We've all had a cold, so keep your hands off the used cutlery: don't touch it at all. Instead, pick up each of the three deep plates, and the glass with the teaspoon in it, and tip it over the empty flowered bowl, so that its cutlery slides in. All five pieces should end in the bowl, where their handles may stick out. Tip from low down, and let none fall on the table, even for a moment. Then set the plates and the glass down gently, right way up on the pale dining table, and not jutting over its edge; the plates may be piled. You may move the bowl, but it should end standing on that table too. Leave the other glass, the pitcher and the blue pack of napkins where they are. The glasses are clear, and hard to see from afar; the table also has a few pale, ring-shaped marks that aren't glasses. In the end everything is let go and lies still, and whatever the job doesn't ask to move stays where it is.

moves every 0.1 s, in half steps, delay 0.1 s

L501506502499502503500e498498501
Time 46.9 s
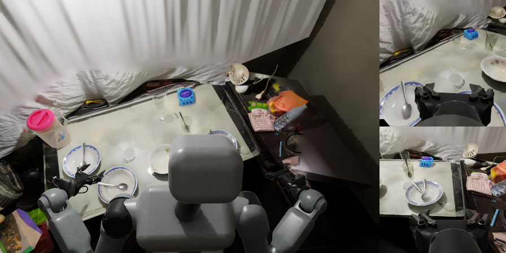C558 R612789367468558575591497541090e580772242 L385789359526560576594504465090e417766235

L507520508496506512500e489494500
L515538518491512522500e477488500
L529552524488522532500e466484501
L538562529487530543500e456478503
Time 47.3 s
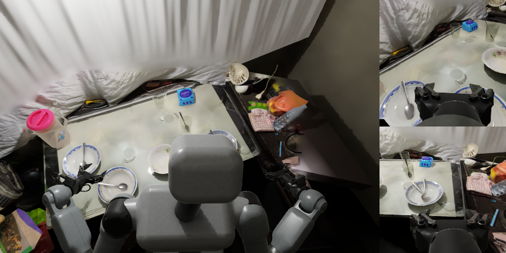C558 R612789367468558575591497541090e580772242 L386796362522568570589516457090e413764235

L549564531488536549500e453474504
L564562531491542552500e447468506
L578556530498550554500e445464507
L595550524502558552500e444462509
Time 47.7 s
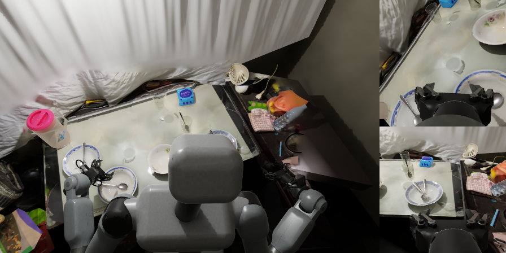C558 R612789367468558575591497541090e580772242 L394807368512577562566540437090e404759237

L614540517504562547500e443460514
L630532507508566542500e444458515
L642526493512566534500e448458516
L644522477512564528500e453460517
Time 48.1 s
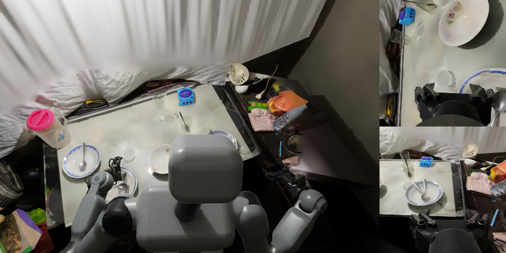C558 R612789367468558575591497541090e580772242 L415814372511578562515560421090e392751239

L642516465512560521500e458464519
L631508458509554514500e464468519
L613506454507546508500e472474516
L584502462506534504500e481480511
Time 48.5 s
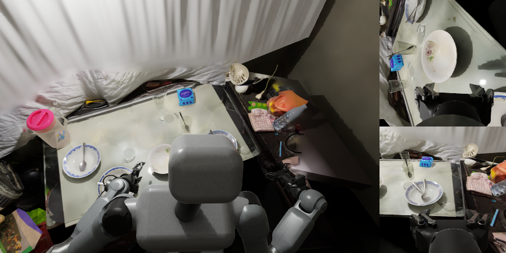C558 R612789367468558575591497541090e580772242 L442817366525575561474566430090e384744243

L551502471503518501500e487488507
L521500488502506499500e494494502
L507500495
hold
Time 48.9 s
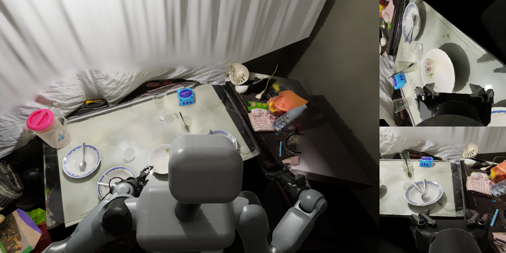C558 R612789367468558575591497541090e580772242 L451817362531574559465567435090e382742244

hold
hold
L504510505500502500460
L508520510500502500460
L504520511498500501460
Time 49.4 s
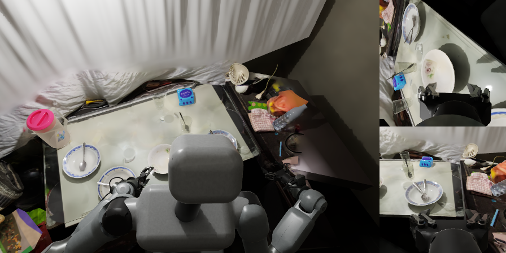C558 R612789367468558575591497541090e580772242 L451818362532574559464567435069e382743245

L506522511498500501478
L507524513500500500489
L508528512
L508528512
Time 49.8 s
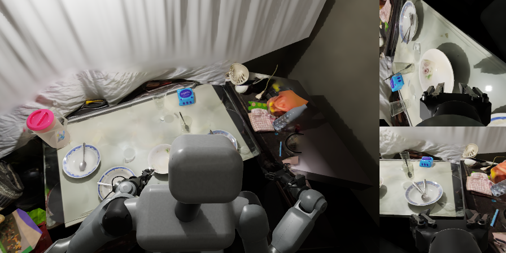C558 R612789367468558575591497541090e580772242 L453823364532574559464567435038e384747247

L507524513
L507524514
L508522516
L510524516
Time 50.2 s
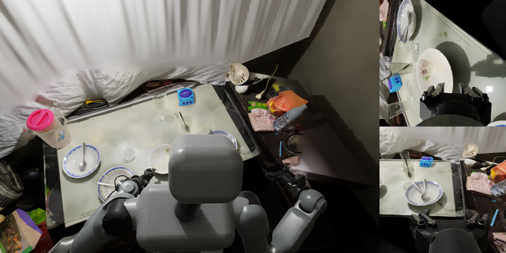C558 R612789367468558575591497541090e580772242 L454827367532574559464567435038e386752249

L508522516
L505516509
L503514509
L506516511
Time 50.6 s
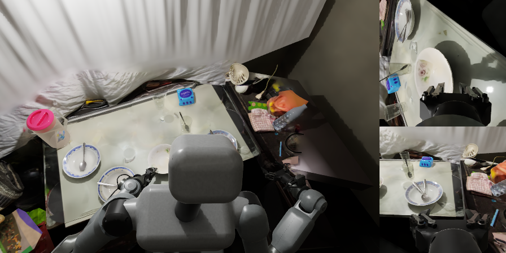C558 R612789367468558575591497541090e580772242 L456831370532574559464567435038e388756251

L506514511
L504510505500500500462
L501504502500500500462
L500502500500500500475
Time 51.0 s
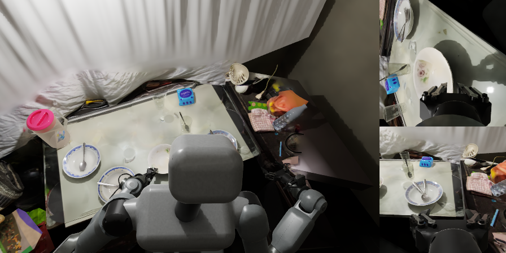C558 R612789367468558575591497541090e580772242 L456833371531574559464567435016e389758253

L500500500500500500494
hold
hold
hold
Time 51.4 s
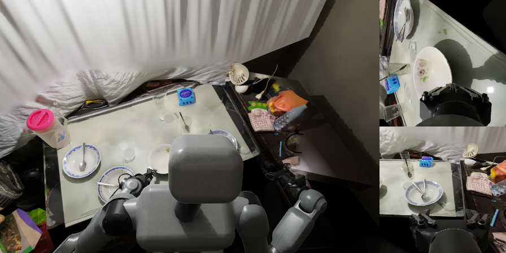C558 R612789367468558575591497541090e580772242 L456833371531574559464567435004e389758253

L502490499502500499497
L500478500503500497497
L501468502
L500464506
L503456509506500498498
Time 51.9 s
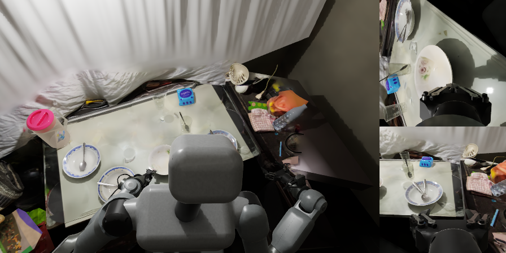C558 R612789367468558575591497541090e580772242 L456830370532574559465567435003e388756252

L501458510508500497498
L501470508
L503482509
L503488508
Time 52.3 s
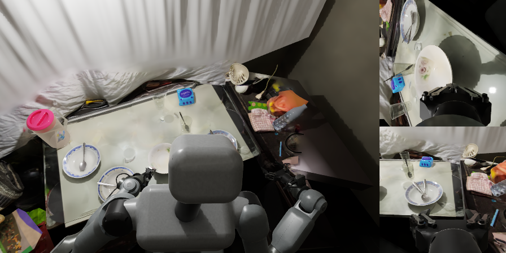C558 R612789367468558575591497541090e580772242 L456826370533573560465568436003e387755251

L503488508
L503488508
L503488509
L501492508
L499494504
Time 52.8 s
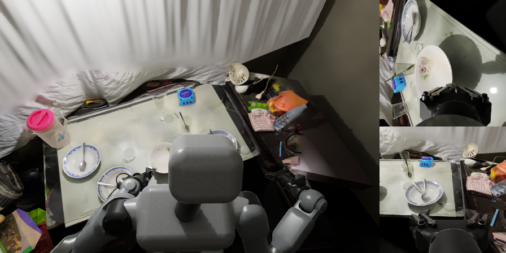C558 R612789367468558575591497541090e580772242 L457825371533572561465569436003e387755251

L501496502
hold
hold
hold
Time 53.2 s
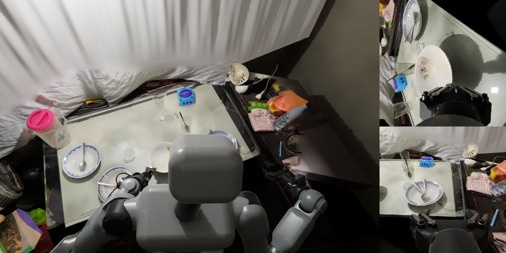C558 R612789367468558575591497541090e580772242 L457824371533572561466569437003e389756251

L443508550501480502498e525530504
L340520622501440502498e573578515
L308524629501430502498e586586523
L391514564500462500498e546544516
L476508511499492498498
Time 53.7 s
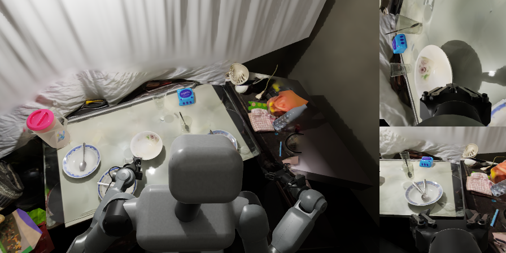C558 R612789367468558575591497541090e580772242 L431827390511572569488570429003e398766253

hold
hold
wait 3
L498510501
L498518501
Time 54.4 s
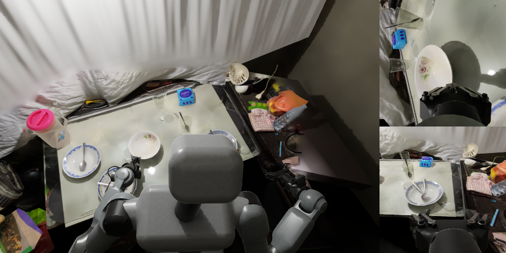C558 R612789367468558575591497541090e580772242 L430828390510572569489570429003e400767254

L499524498496500501498
L502524499
L502518499496500501498
L502514499
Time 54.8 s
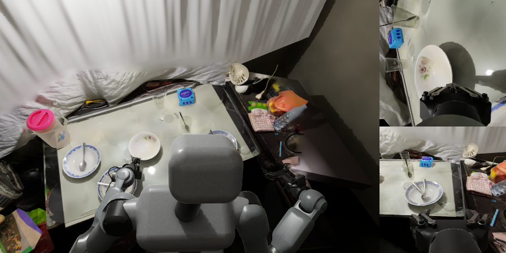C558 R612789367468558575591497541090e580772242 L429832390510573568489569428003e400768254

L502510499498500501528
L501508497498500501528
L502508495497500499521
L502508493497500499506
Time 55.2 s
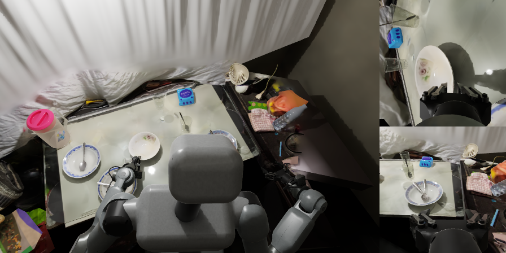C558 R612789367468558575591497541090e580772242 L429832391509573568489569428026e401769255

L500508494
L500508494
L501508496
L500496489
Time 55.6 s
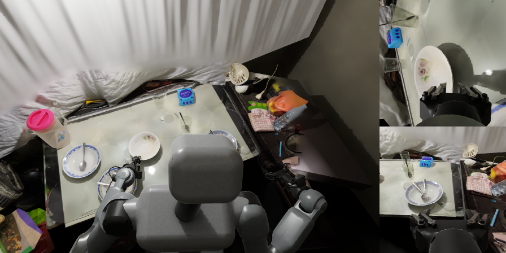C558 R612789367468558575591497541090e580772242 L429833390510573568489568428029e400768254

L500486481
L495476480
L495482487
L498482488
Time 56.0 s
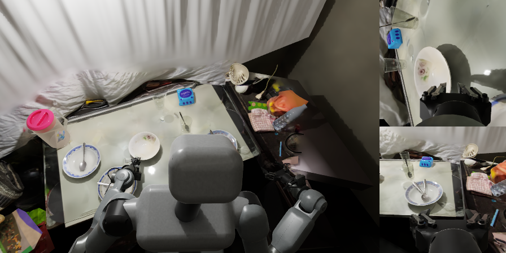C558 R612789367468558575591497541090e580772242 L429830387510574567489568427029e400766252

L497478484
L496474482
L496474482
L497478484
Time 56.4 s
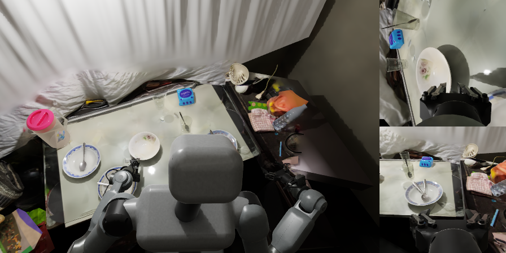C558 R612789367468558575591497541090e580772242 L429826384510574567489568427029e398764249

L499474490501500502540
L498470494501500502540
L499466498502500499540
L497468499500500500530
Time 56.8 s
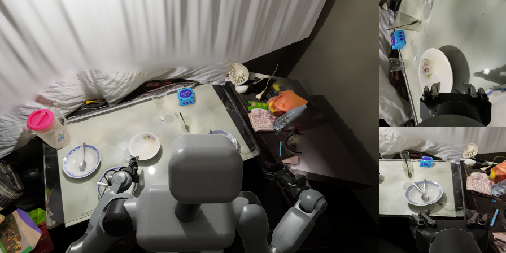C558 R612789367468558575591497541090e580772242 L429822382510574567489568427065e397762247

L497472499500500500518
L499482503502500499508
L500494500
hold
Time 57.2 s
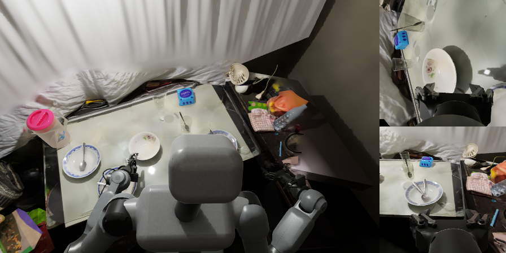C558 R612789367468558575591497541090e580772242 L428818381510574567489568427088e396761247

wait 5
L505500502e501502504
L522504507499500492500e501506508
L548510515500502481500e503512516
L566516524501504474500e505516521
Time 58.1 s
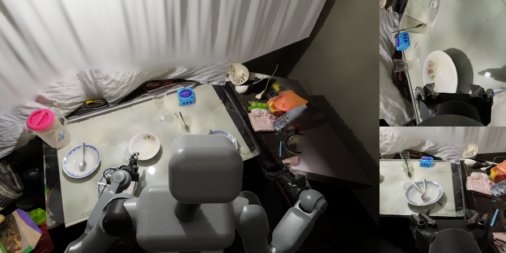C558 R612789367468558575591497541090e580772242 L432818382513573567492568428088e396762248

L584518528503504467500e506520528
L598516531503504461500e508524533
L610510535501504455500e508528542
L613502543502502451500e509530550
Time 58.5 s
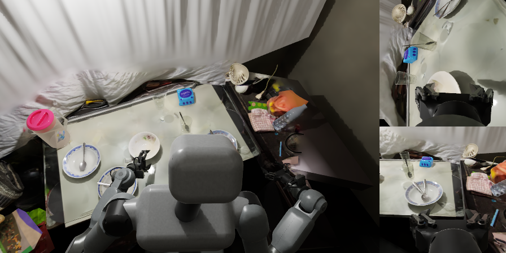C558 R612789367468558575591497541090e580772242 L450819389533565569509570429088e398766254

L612494547501498449500e509528554
L606492549498496448500e511528560
L601486553498494446500e510526564
L588486558496490446500e511524566
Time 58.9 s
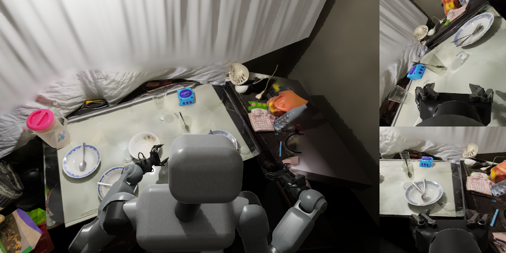C558 R612789367468558575591497541090e580772242 L473816399554546570538562431088e400771265

L576488560495488449500e511520568
L562492563492486454500e510516571
L548500564489484457500e510512571
L535504564489482462500e509510569
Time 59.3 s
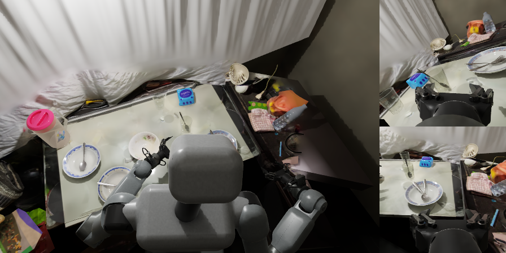C558 R612789367468558575591497541090e580772242 L488812412560527575564539434088e402775279

L522514562486482467500e509506567
L514518559486482471500e507502563
L505524556486480477500e508500559
L500526549485482482500e507498550
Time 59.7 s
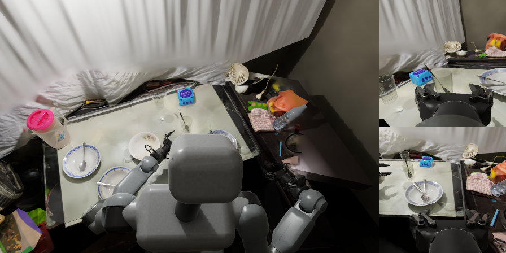C558 R612789367468558575591497541090e580772242 L491814426553520582582512444088e403776293

L498526541488486485500e507498544
L495522534492488490500e504496537
L495522523492490494500e503496527
L498512511495494498500e503498516
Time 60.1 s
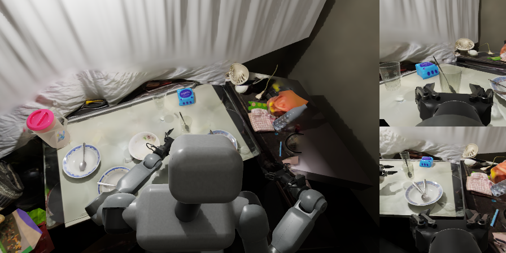C558 R612789367468558575591497541090e580772242 L490818433547522585587502451088e404776300

L501504504e502500506
L502504499
hold
hold
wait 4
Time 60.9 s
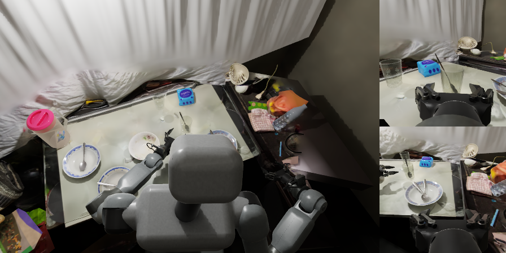C558 R612789367468558575591497541090e580772242 L490819434546523586588501453088e405776302

L506504511
L511510519
L510510516
L507514514
L509516518
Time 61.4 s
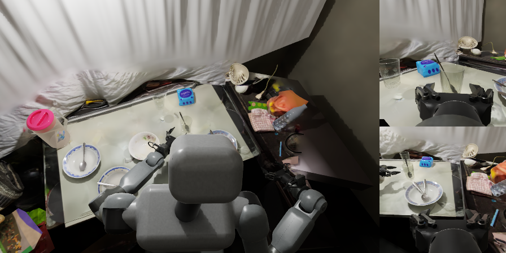C558 R612789367468558575591497541090e580772242 L492821437546523586588500453088e407777304

L512516521
L510518522
L508516516
L509512518
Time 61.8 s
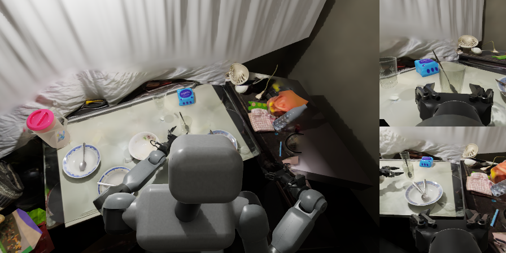C558 R612789367468558575591497541090e580772242 L494824441546523586588500453088e411778308

L510508522
L513506525
L511508526
L509508520
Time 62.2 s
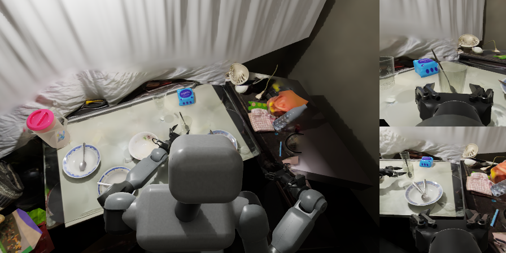C558 R612789367468558575591497541090e580772242 L497825446546523586588500453088e415778312

L509508520
L510508522
L513508525
L510508522
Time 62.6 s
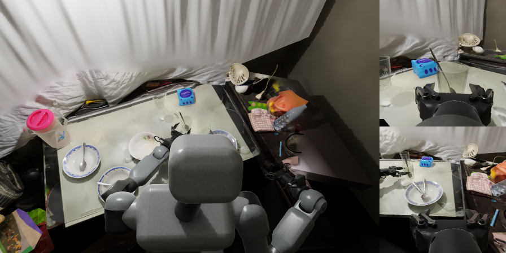C558 R612789367468558575591497541090e580772242 L499826450546523586588500453088e419778316

L509508520
L509508520
L505504513500500500460
L501502504500502500460
